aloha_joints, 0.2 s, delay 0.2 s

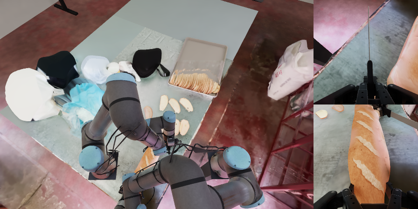R joints 192 -44 97 -123 -119 319, -117 177 27, 54 -20 -82, -48 -87 -11, 66. L joints 13 -56 130 -159 -111 -81, 131 -42 20, -38 0 -93, -8 100 3, 13. Camera -170 15 1193, 49 2 -87, 0 -100 -2
[0.231, -0.973, 2.271, -2.776, -1.946, -1.407, 0.15, 3.353, -0.759, 1.702, -2.150, -2.084, 5.563, 0.75]

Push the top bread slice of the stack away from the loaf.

[0.408, -0.953, 2.164, -2.629, -1.917, -1.230, 0.00, 3.353, -0.759, 1.702, -2.150, -2.084, 5.563, 0.76]
